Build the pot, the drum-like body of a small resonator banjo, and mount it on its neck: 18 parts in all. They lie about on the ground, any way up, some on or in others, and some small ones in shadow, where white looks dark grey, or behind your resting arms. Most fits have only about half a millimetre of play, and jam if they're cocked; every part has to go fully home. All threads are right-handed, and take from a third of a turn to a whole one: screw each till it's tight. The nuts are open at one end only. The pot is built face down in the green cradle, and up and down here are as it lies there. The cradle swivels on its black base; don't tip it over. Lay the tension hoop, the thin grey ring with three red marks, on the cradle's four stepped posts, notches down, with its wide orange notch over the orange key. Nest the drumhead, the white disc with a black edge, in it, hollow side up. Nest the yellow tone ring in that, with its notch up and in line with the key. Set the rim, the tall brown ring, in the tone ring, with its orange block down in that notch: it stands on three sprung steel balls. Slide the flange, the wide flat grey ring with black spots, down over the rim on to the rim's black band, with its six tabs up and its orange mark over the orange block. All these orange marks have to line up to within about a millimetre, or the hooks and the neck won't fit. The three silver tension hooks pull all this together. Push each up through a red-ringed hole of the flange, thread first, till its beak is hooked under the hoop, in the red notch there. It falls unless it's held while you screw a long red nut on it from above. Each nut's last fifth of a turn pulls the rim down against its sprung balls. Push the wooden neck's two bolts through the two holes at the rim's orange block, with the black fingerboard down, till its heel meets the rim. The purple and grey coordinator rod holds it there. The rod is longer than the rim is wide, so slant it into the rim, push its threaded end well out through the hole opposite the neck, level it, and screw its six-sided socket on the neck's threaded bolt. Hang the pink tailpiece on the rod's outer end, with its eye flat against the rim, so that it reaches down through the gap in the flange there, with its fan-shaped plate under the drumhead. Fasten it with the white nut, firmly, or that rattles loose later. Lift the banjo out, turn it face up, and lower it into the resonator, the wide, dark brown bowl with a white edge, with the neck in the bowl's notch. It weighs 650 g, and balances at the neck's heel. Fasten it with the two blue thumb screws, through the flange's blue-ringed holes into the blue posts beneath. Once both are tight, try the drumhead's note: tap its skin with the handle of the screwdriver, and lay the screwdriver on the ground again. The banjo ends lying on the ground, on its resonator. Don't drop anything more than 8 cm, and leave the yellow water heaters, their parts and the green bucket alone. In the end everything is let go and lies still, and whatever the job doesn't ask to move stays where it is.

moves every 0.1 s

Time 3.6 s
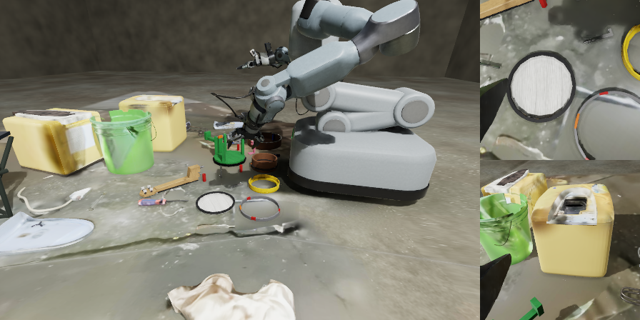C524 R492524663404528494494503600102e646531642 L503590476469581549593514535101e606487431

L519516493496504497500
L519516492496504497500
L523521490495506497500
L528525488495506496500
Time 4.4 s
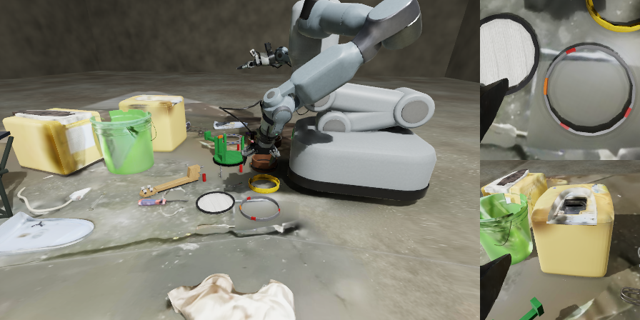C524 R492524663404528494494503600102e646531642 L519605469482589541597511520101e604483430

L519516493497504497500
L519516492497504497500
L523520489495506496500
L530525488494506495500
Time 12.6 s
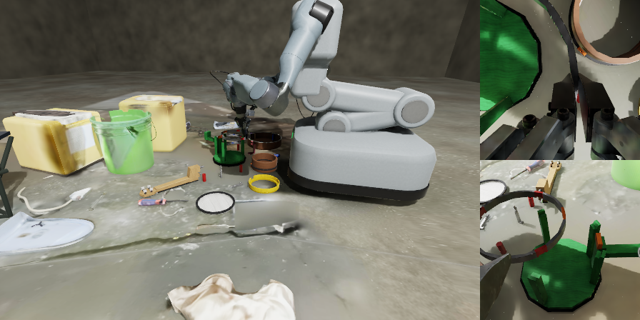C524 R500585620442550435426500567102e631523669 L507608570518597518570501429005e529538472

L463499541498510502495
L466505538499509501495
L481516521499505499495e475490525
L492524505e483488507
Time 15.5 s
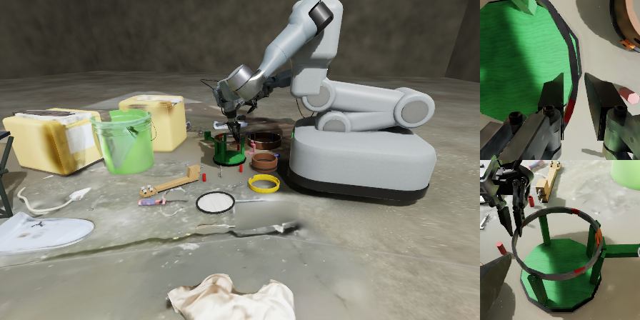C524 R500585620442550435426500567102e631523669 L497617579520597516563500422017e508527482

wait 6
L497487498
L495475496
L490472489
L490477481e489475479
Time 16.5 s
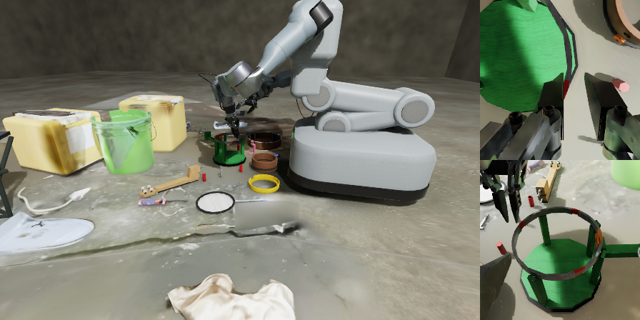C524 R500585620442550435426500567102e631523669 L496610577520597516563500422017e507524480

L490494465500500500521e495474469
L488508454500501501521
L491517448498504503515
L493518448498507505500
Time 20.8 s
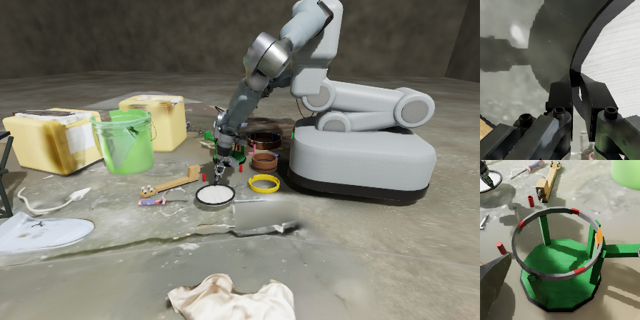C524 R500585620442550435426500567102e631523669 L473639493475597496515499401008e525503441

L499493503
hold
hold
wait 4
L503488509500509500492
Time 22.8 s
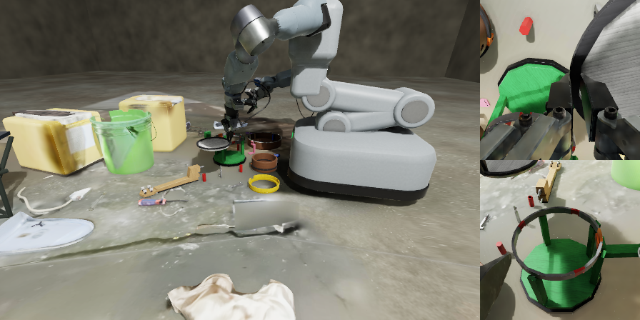C524 R500585620442550435426500567102e631523669 L487603540491596525408501461008e513488444

L515500552499533500492e450485551
L515500552499533501492e451481558
L513500552499533501492
L514502551499533501492
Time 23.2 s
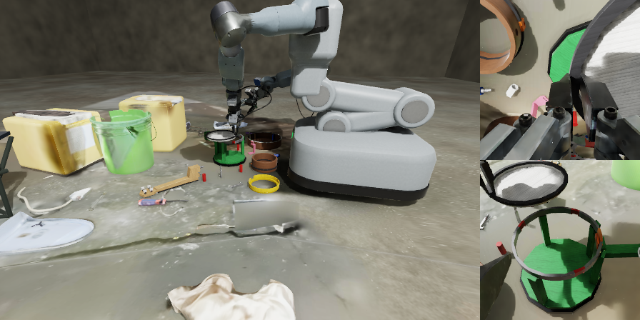C524 R500585620442550435426500567102e631523669 L496603566505597526401501514008e492481470

L512501552500533501492
L512506548500530501492e474476578
L510511544500528501492e482480578
L502520521498516501492
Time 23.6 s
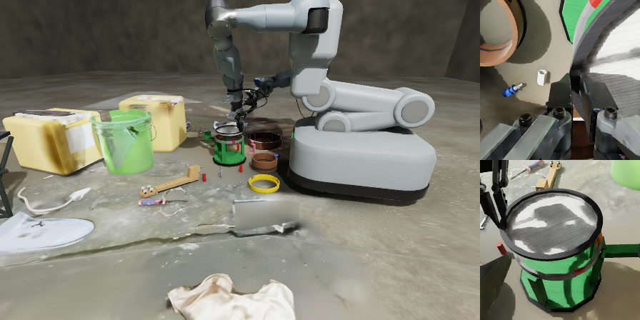C524 R500585620442550435426500567102e631523669 L502605585515596523415501553008e483475497

L496526505498505501492
L498519496
L501507498
hold
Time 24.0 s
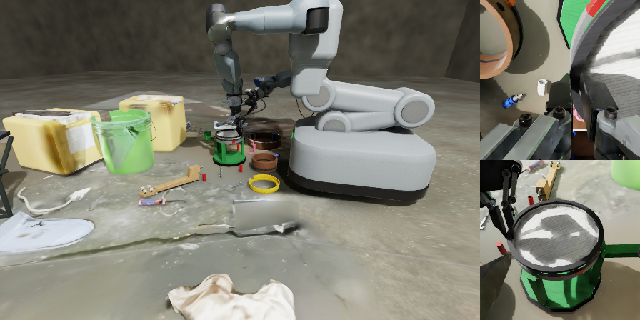C524 R500585620442550435426500567102e631523669 L502611584515597521416501555008e482478501

hold
hold
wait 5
L499502500
L499505499
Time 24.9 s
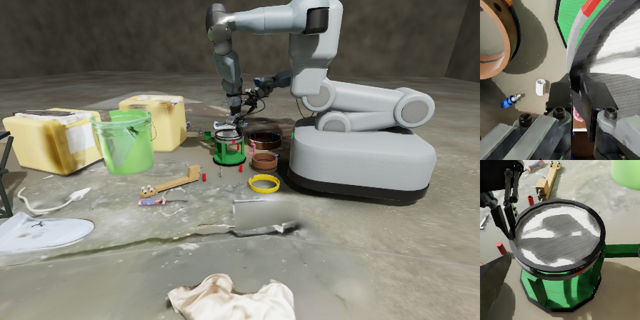C524 R500585620442550435426500567102e631523669 L501611585515597521416501555008e482478502

L499506498500499500492
L501507498
L500506499
L500506499
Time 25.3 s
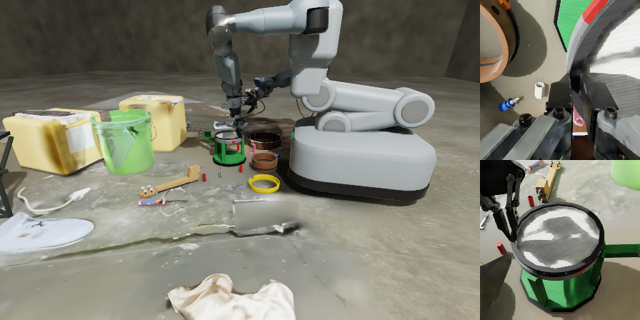C524 R500585620442550435426500567102e631523669 L500613585514597521416501554008e482479502

L500504499
L501503499
L501502499
L501501499
L501501499
L501501499
L501501499
L501501499
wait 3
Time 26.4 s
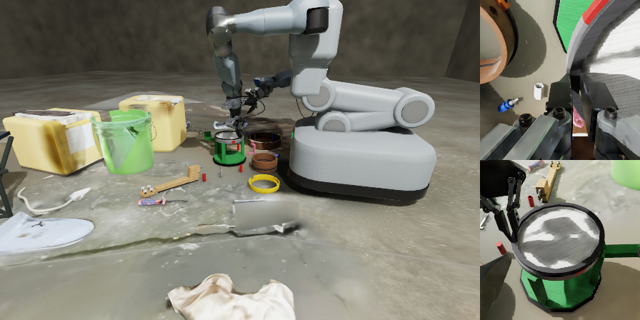C524 R500585620442550435426500567102e631523669 L501614584514597521416501554008e483480502

L501501499500500500514
L500500500500500500514
L500499500500500500511
hold
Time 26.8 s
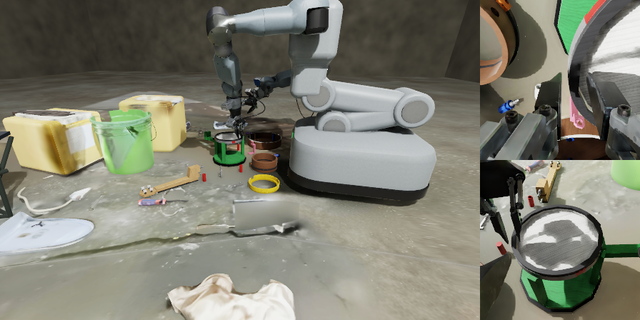C524 R500585620442550435426500567102e631523669 L501614584514597521416501554020e483479502

hold
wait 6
L498488498
L496475495
L495473487
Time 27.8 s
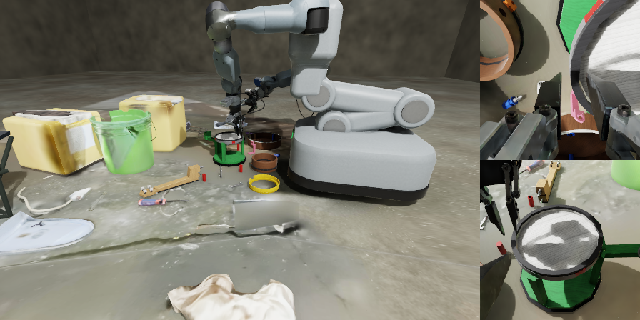C524 R500585620442550435426500567102e631523669 L500608582514597521416501554020e483476499

L498477479
L504492469500500500519
L507503466500500500519e504488479
L509509464500499500514e504492482
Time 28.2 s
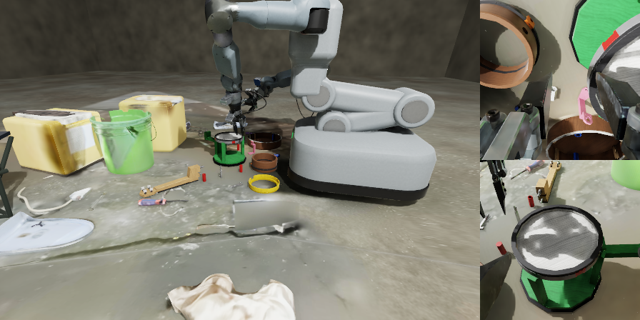C524 R500585620442550435426500567102e631523669 L501606571514597522415500553037e484470489

L507510464500499500517
L507511464500500500514
L508511464499500500510
L508511465499499500516
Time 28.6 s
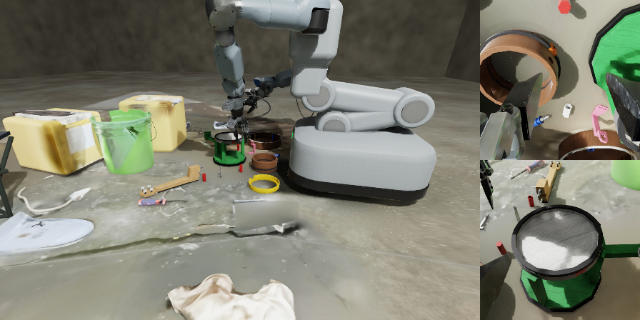C524 R500585620442550435426500567102e631523669 L503610557513597521415500553053e486469481

L508511465500499499514
L508511464500499499510
L507512463500499500516
L507511465500499500514
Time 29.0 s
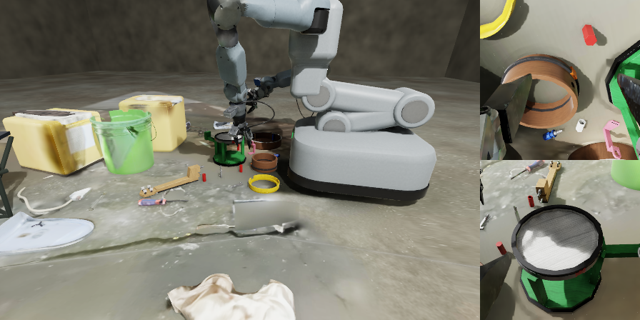C524 R500585620442550435426500567102e631523669 L506614543513597522414500552072e490469472

L508511464500499500510
L507511465500499500516
L507510468499499499514
L505509473499500500510
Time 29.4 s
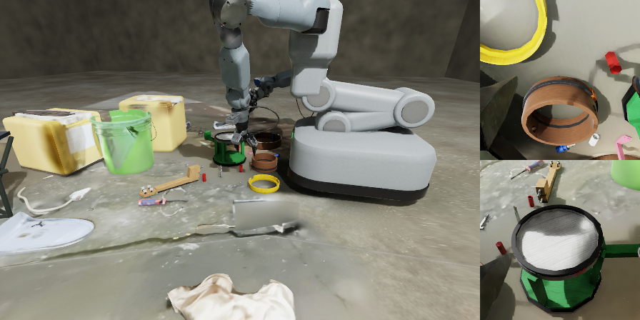C524 R500585620442550435426500567102e631523669 L509618530514597522414501551090e494469464

L503507478
L502505486
L501504489500499500509
L500503490501499500509e498495504
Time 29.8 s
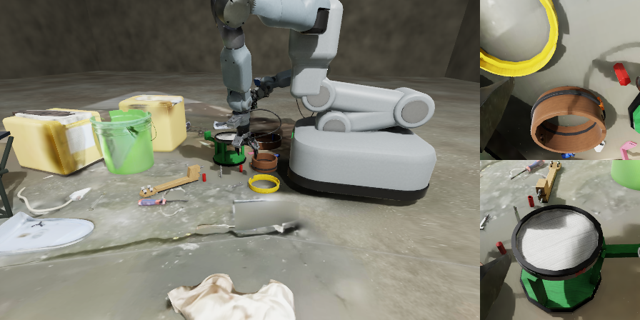C524 R500585620442550435426500567102e631523669 L511620525513597522414500550096e495469462

L500504488500499500507e497494506
L499504489
L500503491
L500503492
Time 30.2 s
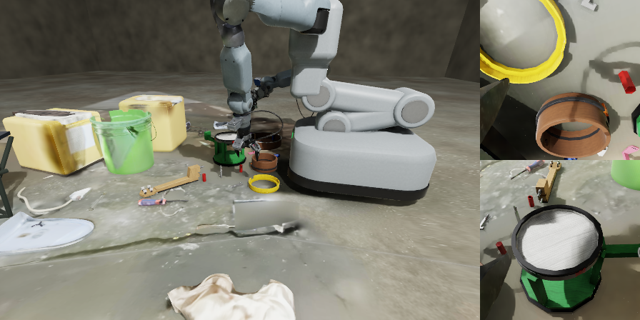C524 R500585620442550435426500567102e631523669 L511621521513597522414501550100e495468463

L500503492
L500503492e497496506
L500502495e496496507
L499501497
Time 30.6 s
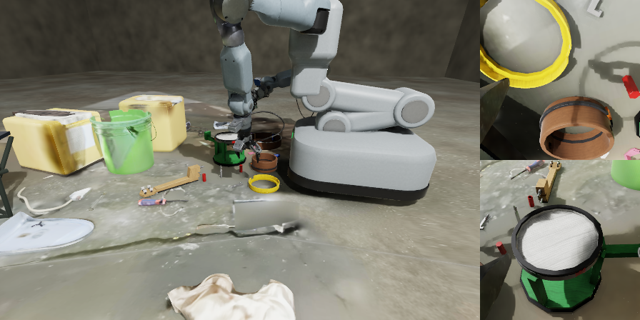C524 R500585620442550435426500567102e631523669 L512622519513597522413501550100e494467464

L498500500
hold
hold
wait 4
L501511500500497500475
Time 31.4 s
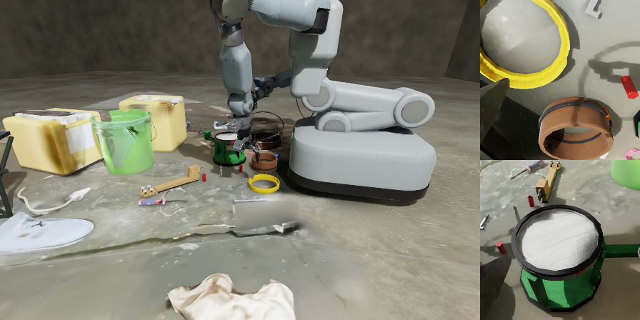C524 R500585620442550435426500567102e631523669 L511622519513597522413500549097e494468464

L502523501500495500475
L504528500500494500460
L503525500500495500463
L503520500500496500474
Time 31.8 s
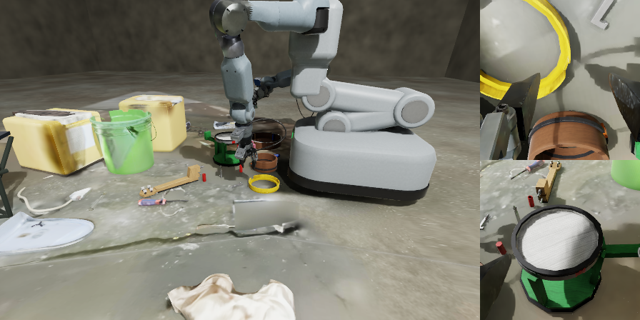C524 R500585620442550435426500567102e631523669 L512631519511597523410500543055e494475465

L502514501500497500489
L502512501500497499472
L501510501500497500474
L501509501500498500481
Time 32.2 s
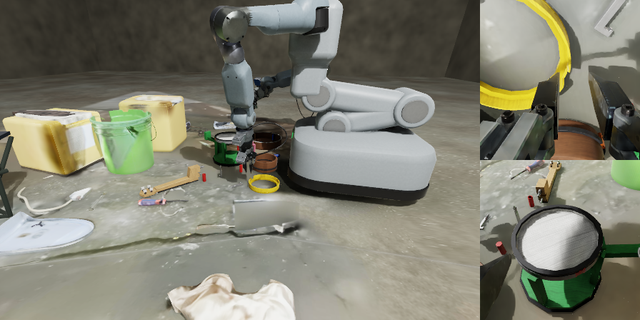C524 R500585620442550435426500567102e631523669 L512636519510597523408500539021e494480466

L502508501500498500495
L501508501
L502508500500499500500
L501507501500498500500
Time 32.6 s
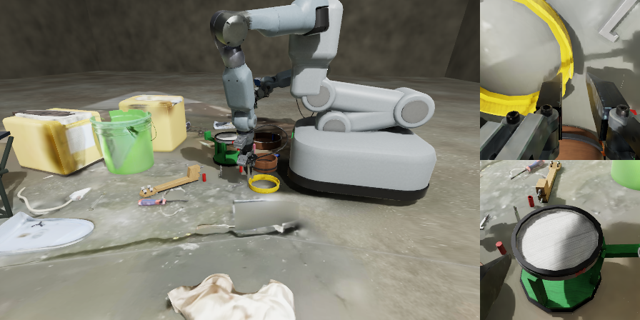C524 R500585620442550435426500567102e631523669 L513639520509597524407500537019e494483466

L501504501
L501502501
hold
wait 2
L501511503
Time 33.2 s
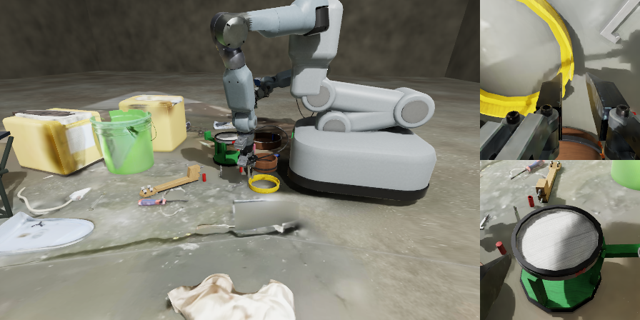C524 R500585620442550435426500567102e631523669 L513640520509597524407500536019e494484466

L502521505
L503522505
L503519504
L501510502500500500480
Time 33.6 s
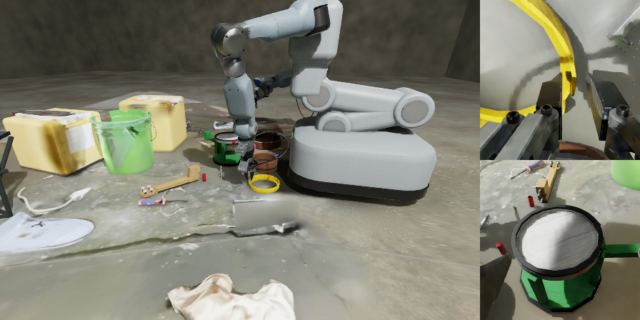C524 R500585620442550435426500567102e631523669 L514648522509597524407500536015e493491470

L501503501500500499480
L500500500500500500489
hold
hold
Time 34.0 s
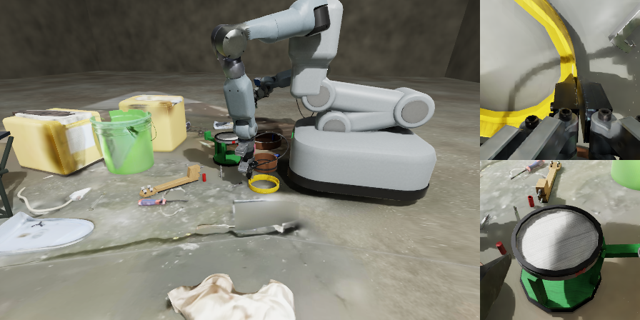C524 R500585620442550435426500567102e631523669 L514648522509597524407500536003e493492471

hold
L500494500
L500488500
L500482500
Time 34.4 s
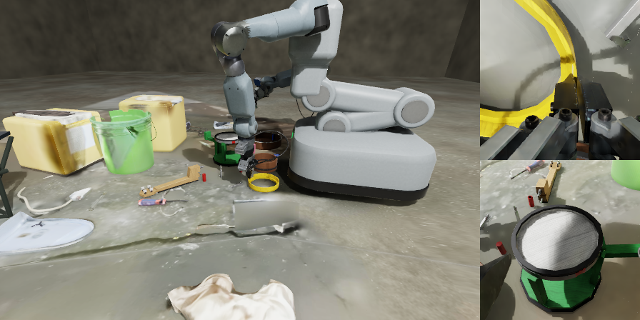C524 R500585620442550435426500567102e631523669 L513646522509597524407500536003e493490470

L501479500
L501476500
L501473500
L501483501
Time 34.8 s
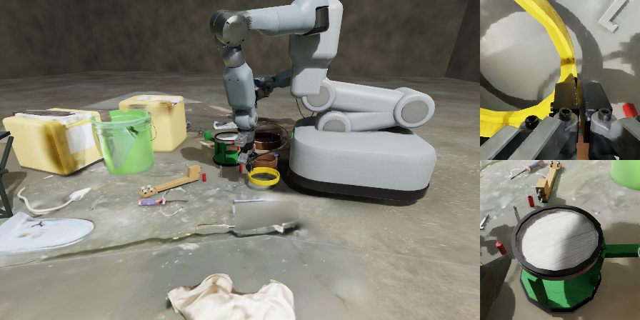C524 R500585620442550435426500567102e631523669 L513637522509597524407500536003e494483466

L502493501
L502499500
hold
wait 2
L496488508
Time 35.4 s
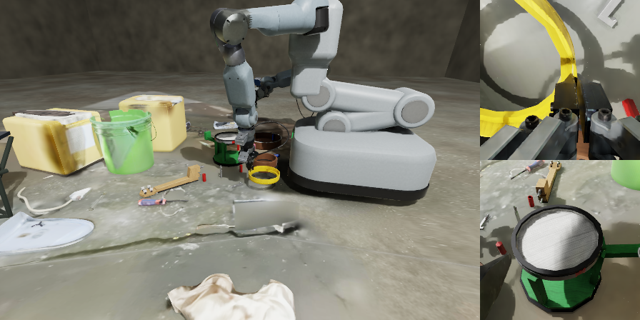C524 R500585620442550435426500567102e631523669 L514635522509597523407500536003e494480466

L491476516
L485463527
L483456532
L482452536
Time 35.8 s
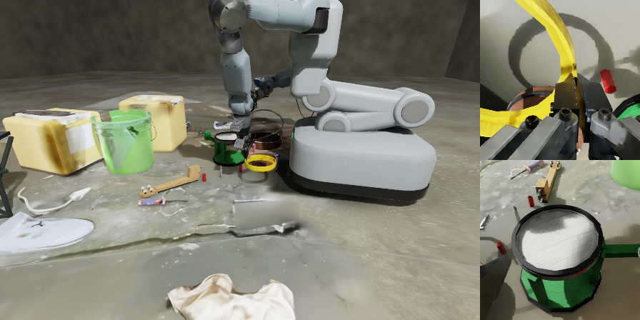C524 R500585620442550435426500567102e631523669 L508621531509597523407501536003e493471467

L482452536
L481454537501502500497
L480456538
L478469537
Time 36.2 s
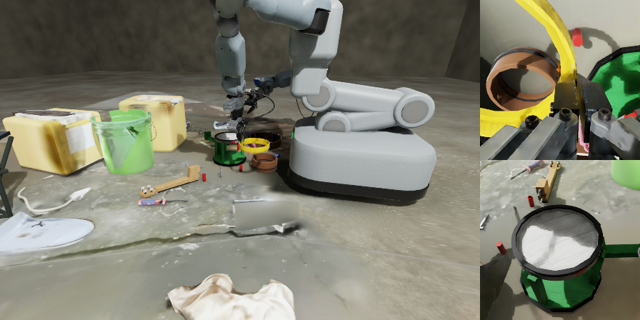C524 R500585620442550435426500567102e631523669 L501604545510597523407501537003e491461471

L480482535
L481489533
L486493521
L486498521
